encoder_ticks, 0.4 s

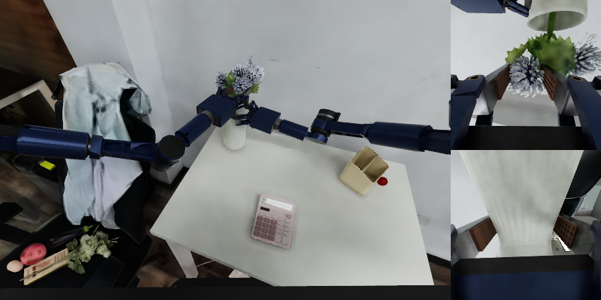R joints -24 73 -35 50 -43 -140, 705 -31 191, 53 85 0, -85 53 0, 69. L joints 17 73 -77 35 46 54, 645 -57 307, 83 -55 -2, 55 83 -2, 44. Torso joints 72. Base. Camera 23 -1 678, 69 -1 -73, -1 -100 0
1780,2884,1645,2613,1562,454,69,2241,2881,1171,2449,2573,2662,44,72,0,0,2048

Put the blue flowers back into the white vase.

1780,2884,1645,2613,1562,454,58,2265,2899,1199,2483,2569,2640,75,72,0,0,2048
